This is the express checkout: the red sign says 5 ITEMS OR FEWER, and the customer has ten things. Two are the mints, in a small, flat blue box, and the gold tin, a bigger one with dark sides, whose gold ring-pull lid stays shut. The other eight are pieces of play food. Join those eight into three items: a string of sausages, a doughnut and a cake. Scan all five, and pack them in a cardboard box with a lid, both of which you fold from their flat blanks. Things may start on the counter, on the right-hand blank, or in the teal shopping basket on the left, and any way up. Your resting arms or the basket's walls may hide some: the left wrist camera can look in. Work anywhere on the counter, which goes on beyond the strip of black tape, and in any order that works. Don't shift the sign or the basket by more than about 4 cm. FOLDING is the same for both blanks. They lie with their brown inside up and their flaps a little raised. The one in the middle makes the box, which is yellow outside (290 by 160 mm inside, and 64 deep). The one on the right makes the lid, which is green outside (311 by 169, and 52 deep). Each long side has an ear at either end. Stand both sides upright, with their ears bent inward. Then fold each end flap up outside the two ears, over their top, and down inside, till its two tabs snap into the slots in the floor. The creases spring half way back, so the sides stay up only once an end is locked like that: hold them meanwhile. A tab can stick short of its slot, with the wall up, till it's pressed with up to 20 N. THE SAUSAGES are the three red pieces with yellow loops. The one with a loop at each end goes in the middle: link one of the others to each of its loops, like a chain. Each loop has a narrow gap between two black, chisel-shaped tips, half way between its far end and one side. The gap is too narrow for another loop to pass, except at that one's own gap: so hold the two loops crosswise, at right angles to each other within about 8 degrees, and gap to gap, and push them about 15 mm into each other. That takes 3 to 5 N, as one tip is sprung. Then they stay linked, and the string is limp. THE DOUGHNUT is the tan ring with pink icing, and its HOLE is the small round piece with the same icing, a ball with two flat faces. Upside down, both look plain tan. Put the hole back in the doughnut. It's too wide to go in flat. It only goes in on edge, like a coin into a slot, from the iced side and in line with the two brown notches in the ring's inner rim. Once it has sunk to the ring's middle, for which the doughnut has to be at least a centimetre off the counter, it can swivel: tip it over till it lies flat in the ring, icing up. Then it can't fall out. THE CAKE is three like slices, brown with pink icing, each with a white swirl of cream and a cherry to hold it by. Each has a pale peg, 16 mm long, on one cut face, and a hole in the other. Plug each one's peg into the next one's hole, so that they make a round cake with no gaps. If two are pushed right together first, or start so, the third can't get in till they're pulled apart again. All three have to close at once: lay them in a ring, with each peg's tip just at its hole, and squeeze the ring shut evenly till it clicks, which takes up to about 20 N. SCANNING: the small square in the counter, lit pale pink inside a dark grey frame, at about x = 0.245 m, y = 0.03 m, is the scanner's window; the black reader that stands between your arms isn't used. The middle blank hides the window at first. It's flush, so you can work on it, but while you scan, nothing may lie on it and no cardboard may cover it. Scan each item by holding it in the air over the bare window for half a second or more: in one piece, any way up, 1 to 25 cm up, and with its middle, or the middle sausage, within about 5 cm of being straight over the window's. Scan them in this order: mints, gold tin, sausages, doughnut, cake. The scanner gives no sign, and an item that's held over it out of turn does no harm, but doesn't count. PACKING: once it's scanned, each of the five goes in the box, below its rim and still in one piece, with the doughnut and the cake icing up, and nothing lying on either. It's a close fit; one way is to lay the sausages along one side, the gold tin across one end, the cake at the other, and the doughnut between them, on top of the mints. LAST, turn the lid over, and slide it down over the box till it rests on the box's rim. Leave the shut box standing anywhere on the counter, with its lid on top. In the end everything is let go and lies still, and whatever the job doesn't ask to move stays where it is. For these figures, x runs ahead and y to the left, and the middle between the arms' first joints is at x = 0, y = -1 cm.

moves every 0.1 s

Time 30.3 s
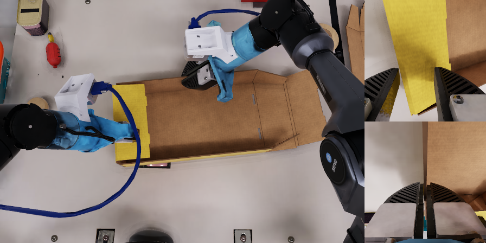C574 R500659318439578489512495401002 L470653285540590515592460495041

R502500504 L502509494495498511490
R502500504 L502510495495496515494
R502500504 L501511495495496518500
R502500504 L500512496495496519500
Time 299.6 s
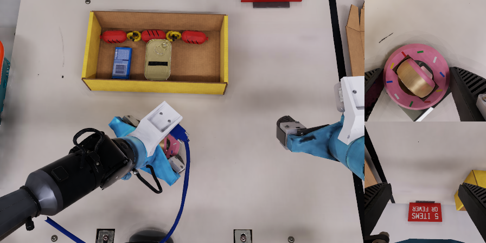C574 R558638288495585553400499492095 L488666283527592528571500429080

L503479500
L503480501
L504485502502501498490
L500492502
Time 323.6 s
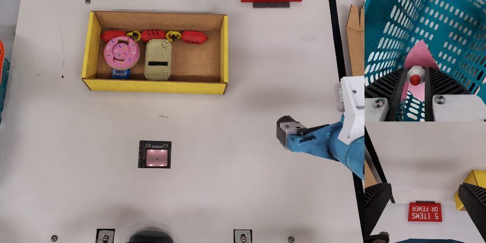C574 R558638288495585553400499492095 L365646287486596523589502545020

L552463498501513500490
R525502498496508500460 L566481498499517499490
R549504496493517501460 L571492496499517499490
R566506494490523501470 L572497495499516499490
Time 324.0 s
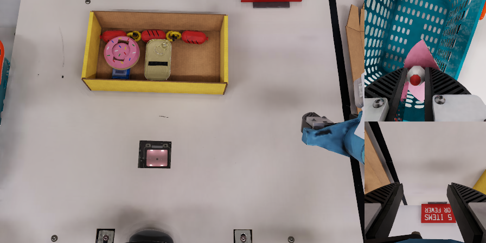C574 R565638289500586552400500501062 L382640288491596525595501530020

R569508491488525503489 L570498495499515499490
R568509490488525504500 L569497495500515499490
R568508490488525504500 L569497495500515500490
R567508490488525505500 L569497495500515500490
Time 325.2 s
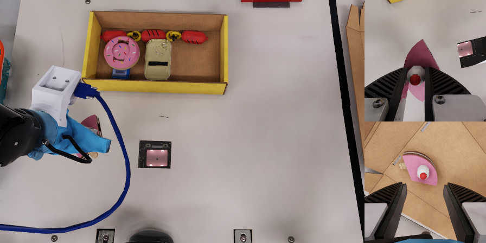C574 R627651284512598513432498573052 L456642283509597521596498471020

R501519495 L569495502502515500490
R500506496 L569496502502515500490
R500502496 L569497501502515499490
R499502496 L556511501500512500490
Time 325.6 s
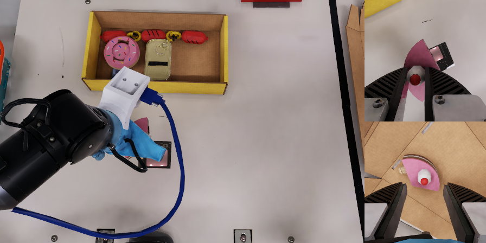C574 R627654284511599512432499574052 L478643283512597519589498454020

R499502496 L542524501499509502490
R499502496 L524537502498504503490
R499502496 L513543503498502503490
R498502497 L506532503
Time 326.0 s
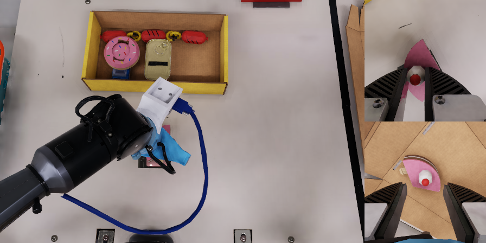C574 R627654283511599512433499574052 L486656283509598514586499449020

R499501498 L503520501
L503510501
L503507502
L502504501
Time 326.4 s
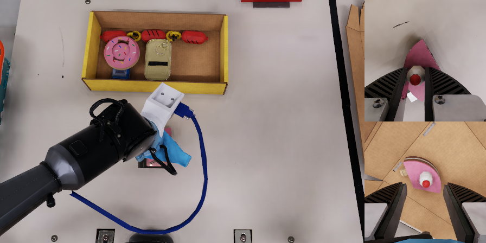C574 R627655283511599512433499574052 L486661283510598514586499449020

L502502501
hold
hold
L500501499501500500519
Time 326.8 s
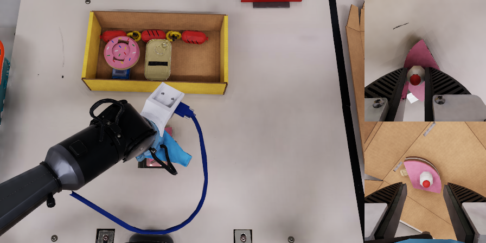C574 R627655283511599512433499574052 L486661283510598515586499449021

L500501499501500500519
L500501500501500500515
hold
hold
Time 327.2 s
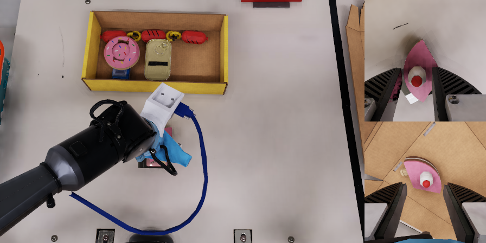C574 R627655283511599512433499574052 L487661283510598515586499450037

hold
hold
hold
hold
hold
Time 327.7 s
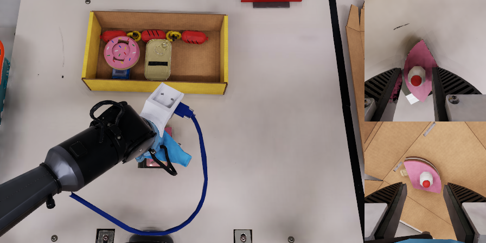C574 R627655283511599511433499574052 L486661284510598516586499450037

hold
L488489493494505497540
L475477488487511494540
L461472483487516485540
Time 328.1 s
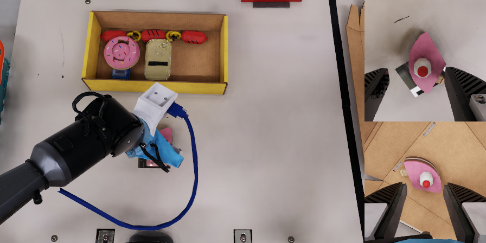C574 R627655283511599511433499574052 L482659281515599508583492445076

L454470479489519476526
L456474479500518470513
L461475481509516468500
L467476485520513470500
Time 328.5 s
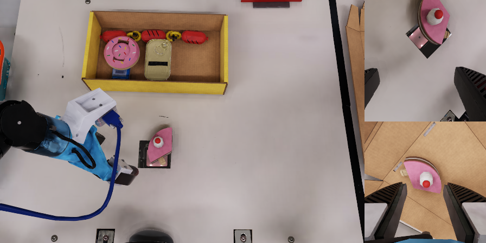C574 R627655283511599511433499574052 L465652274544590501567468433095

L471476490527509472500
L473477492533506477500
L474477494537503481500
L486480496527502488500
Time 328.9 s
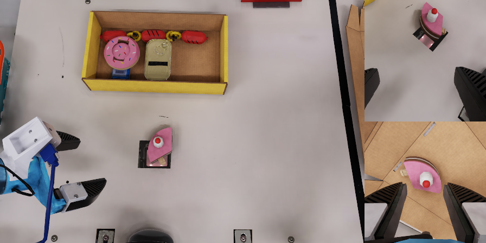C574 R627655283511599511433499574052 L454649270564573525558477422095

L497484499516503493500
L503486502507502496500
L503489501504502497500
L503490501503501497500
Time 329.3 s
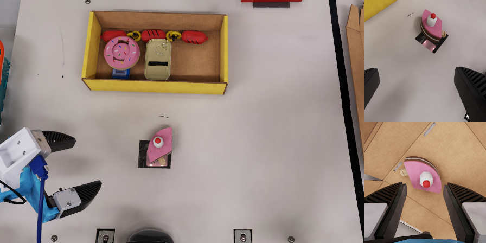C574 R627655283511599512433499574052 L453648270566569530556481419095

L504490501503502497500
L504490501502502497500
L504490500502501497500
L504490500502501497500
L504490501502501497500
L504490501502501497500
L504490501502501497500
L504490501502501497500
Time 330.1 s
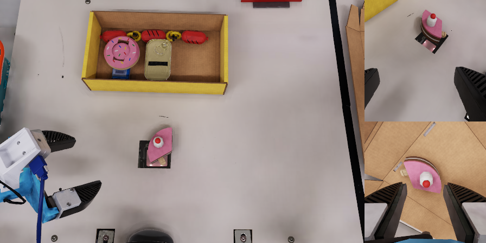C574 R627655283511599512433499574052 L453647270566569530556481419095

L504490501502501497500
L503491501502501498500
L501493501
L500495502
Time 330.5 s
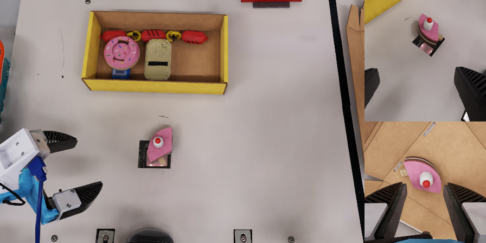C574 R627655283511599512433499574052 L454646270568567530555481419095

L499496502
L499497502
L499497502
L499497502
L499497502
L499497502
L499497502
L500497503
L500498502
hold
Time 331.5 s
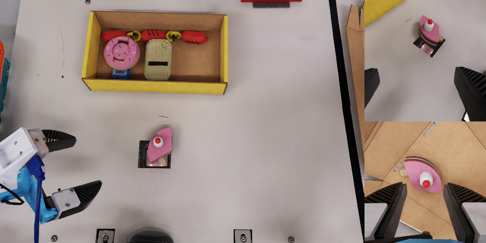C574 R627655283511599512433499574052 L454645270568567531555481419095

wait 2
R499510499
R499520499500499500500
R500524500
R501524502
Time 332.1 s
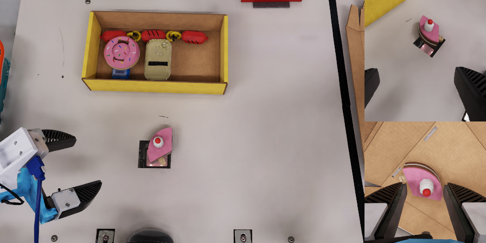C574 R627659282511599512432499573052 L454645270568567531555481419095

R502517502
R502511502
R501506502
R501505502
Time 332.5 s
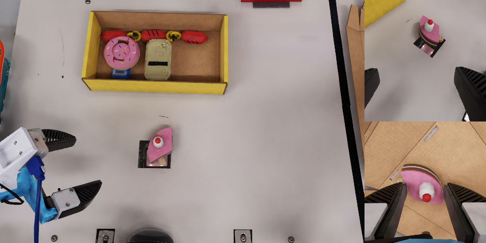C574 R627661282511599512432499573052 L454645270568567531555481419095

R501505502500500500460
R500505501499500500460
R500505501499500500463
R500505501499500500481
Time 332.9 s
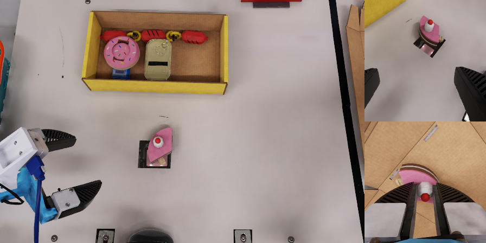C574 R627661282511599512432499573020 L454645270568567531555481419095

R500505501499500501482
R500505501499500501482
R500482501500500500490
R499459501501500499490
R487446499502496498490
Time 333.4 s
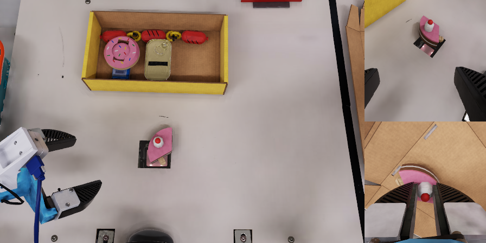C574 R627656282511599512432499573020 L454645270568567531555481419095

R474442498502491498490
R455463496501484499490
R441483495500478500490
R432498493499476501490
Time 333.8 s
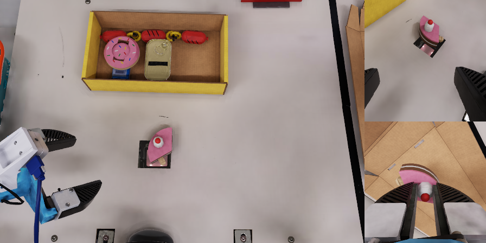C574 R613643280512598517420499560020 L454645270568567531555481419095

R429505492499475501490
R430504492499476501490
R432503493500476500490
R433502494500476500490
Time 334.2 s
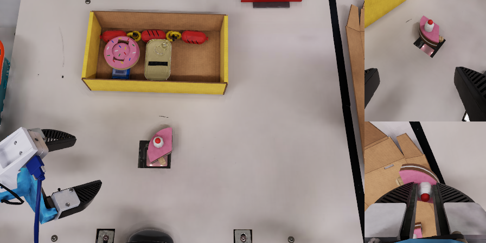C574 R590644277506598518406499535020 L454645270568567531555481419095

R432502493500476500490
R432502493500476501490
R432502491500477501490
R433503490499478501490
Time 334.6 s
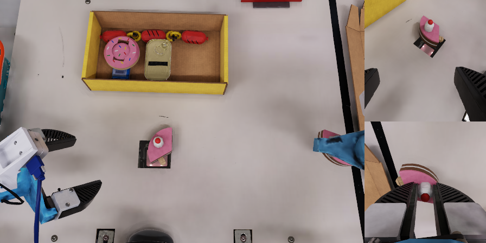C574 R568645275499598520400498506020 L454645270568567531555481419095

R433503489499478500490
R435503489499478499490
R436502489499478499490
R436502490499478499490
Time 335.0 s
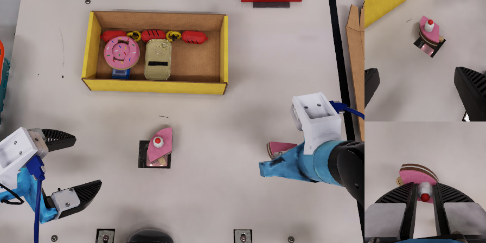C574 R545646271493598518402497478020 L454645270568567531555481419095

R435502491500478499490
R434501494500478499490
R432500497502478500490
R431500498502478500490
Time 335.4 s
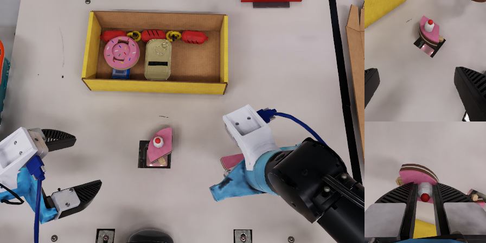C574 R524647267490598514412498453020 L454645270568567531555481419095

R430500498502477500490
R430501497502477500490
R430502497502476501490
R449518499502483501490
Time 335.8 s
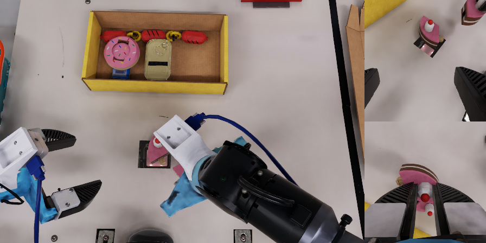C574 R503648265487598512427498432020 L454645270568567531555481419095

R467533501502490501490
R483532501501496501490
R492525501
R496517501
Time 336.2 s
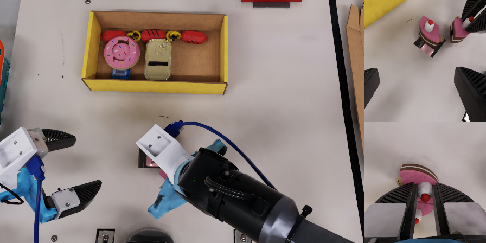C574 R498657265485598512430498428020 L454645270568567531555481419095

R496513501
R496510501
R497507501
R497505501
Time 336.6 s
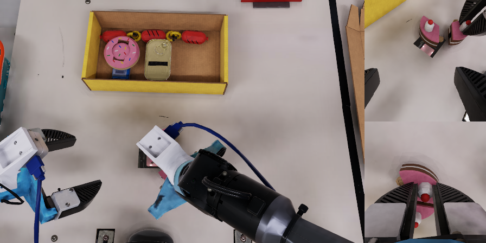C574 R498659266485598512430498428020 L454645270568567531555481419095

R497504501
R497504500
R498504500
R498503500
R498503500
R497503501
R497503500
R497503500
R498503501
R498503501
R497503500
R498503500
R497503500
R497503501
R496506502499501499490
R495508503498502498490
R494507504
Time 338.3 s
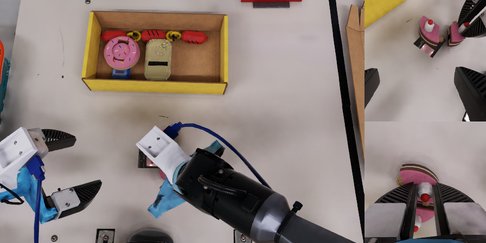C574 R498661266486598511430498428020 L454645270568567531555481419095

R493502506
R493501506
R495501506
R496502504
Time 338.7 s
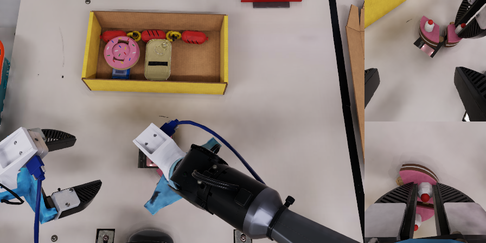C574 R497661267486598511430498429020 L454645270568567531555481419095

R497502503
R497502502
R497502503
R496503503
R496504503
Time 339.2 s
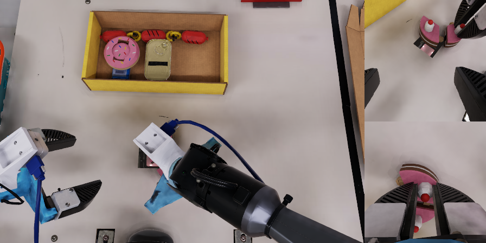C574 R497662267487599510430498429020 L454645270568567531555482419095

R496504502499501499490
R496503503
R496503503
R496502502
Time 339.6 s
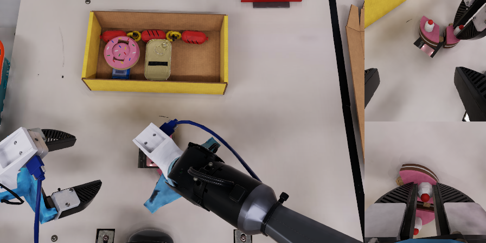C574 R497662267488599510430498429020 L454645270568567531555482419095

R496501503
R496500503
R496500504
R496500504
R496500504
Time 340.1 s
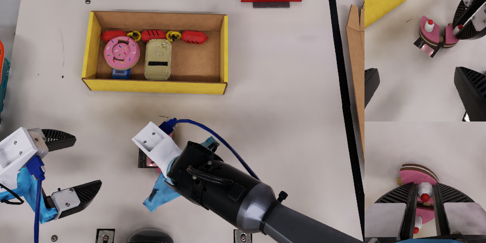C574 R496662268487599510430498429020 L454645270568567531555482419095

R497500503
R497501502
R498502502
R498502502
R498501502
R498501501
R497501501
R497501501
R497501501
R498501501
R497501501
R498501501
R498501501
R498501501
R498501501
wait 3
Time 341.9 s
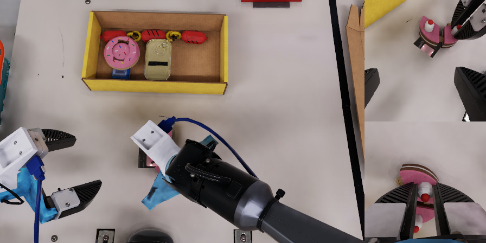C574 R496662268487599510429498429020 L454645270568567531555482419095

hold
hold
hold
hold
R501500499500500500519
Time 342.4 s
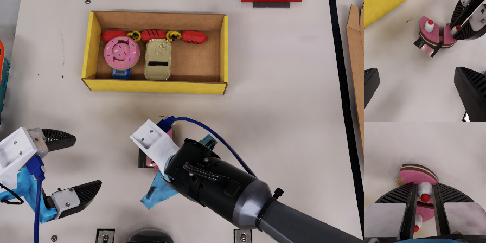C574 R495663269488599510429498429021 L454645270568567531555482419095

R501500499500500500519
R500500499500500500515
hold
hold
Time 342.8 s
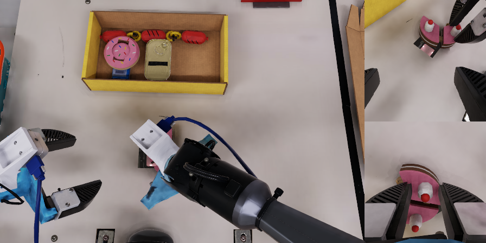C574 R495663269488599510429498429037 L454645270568567531555482419095

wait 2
R504477501
R508455502
R528456513501509500500
R548468522503516501500
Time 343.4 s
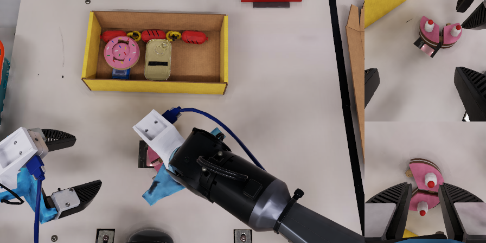C574 R499652271488599511426498433037 L454645270568567531555482419095

R562485529503521501514
R568495530503522500514
R570498530503522500507
R568497531504521500500
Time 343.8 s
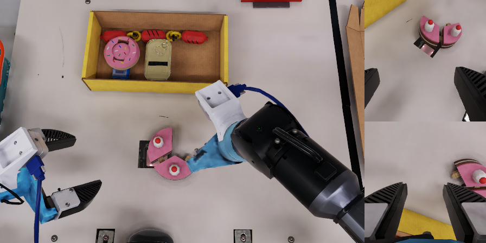C574 R520650280491598515410498456051 L454645270568567531555482419095

R567496533505520500500
R566496534506520500500
R566496533506520500500
R566496532506520500500
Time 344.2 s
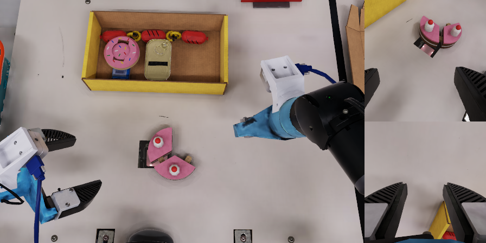C574 R542650290495598520402499481051 L454645270568567531555482419095

R566495532505520500500
R565495533505520500500
R565495535505520500500
R564495535506520499500
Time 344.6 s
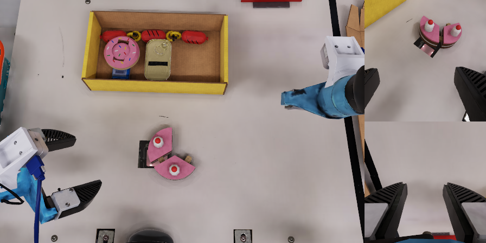C574 R564649300501597524400499506051 L454645270568567531555482419095

R564495535506520499500
R565495535506520499500
R566494535505521499500
R567494535505522499500
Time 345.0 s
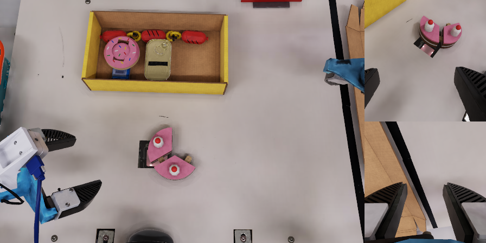C574 R584648311507596527404498530051 L454645270568567531555482419095

R568494534505522498500
R569494530504522498500
R569495528503522497500
R568495527503522497500
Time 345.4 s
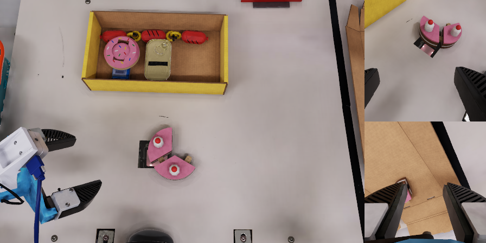C574 R605648323515595529415497553051 L454645270568567531555482419095

R568495526502522497500
R568495525502523498500
R553510518499518499500
R538526510497512500500
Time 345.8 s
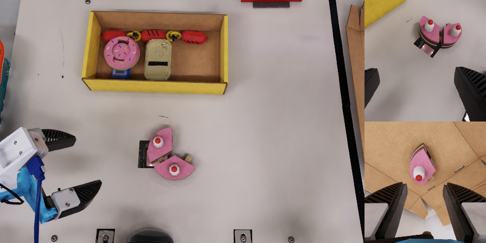C574 R624650332522594526430497571051 L454645270568567531555482419095

R520523502496506500500
R510513499497502500500
R506500498
R506493499
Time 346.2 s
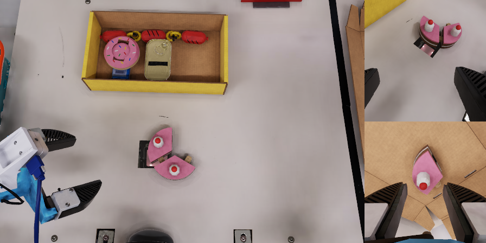C574 R626656333522595522432498573051 L454645270568567531555482419095

R505493499
R505495498
R505495497
R505495498
R505496498
R505495497
R505496497
R505496497
R504496497
R505496497
R504496498
R504496498
R505505497
R506513496
R506518496
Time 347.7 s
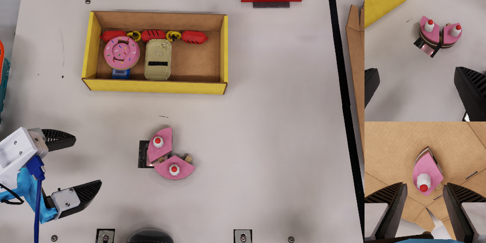C574 R626658332521595522432498573051 L454645270568567531555482419095

R507519498
R507511499501501497500
R507505500501500497500
R506500500
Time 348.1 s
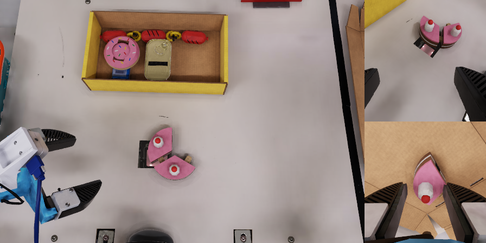C574 R627662332522595522432498574051 L454645270568567531555482419095

R505499499
R505499499500500498460
R505499499500500498460
R505500498500500498464
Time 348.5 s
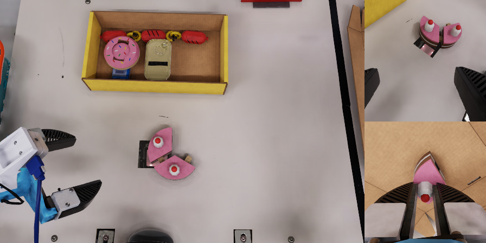C574 R627662332522595523432498574020 L454645270568567531555482419095

R504501498500500498481
R504501498500500498481
R504501498500500498481
R503478497501500498490
R503454496502500497490
R484449490502494497490
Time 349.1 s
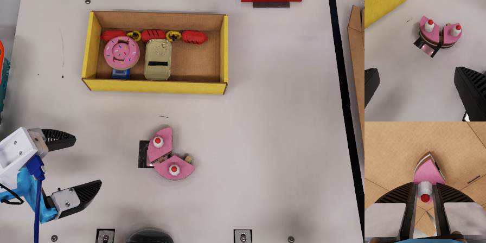C574 R627658331522595522433498574020 L454645270568567531555482419095

R467449486504488496490
R450467481503482497490
R438486481502479498490
R434496482502478499490
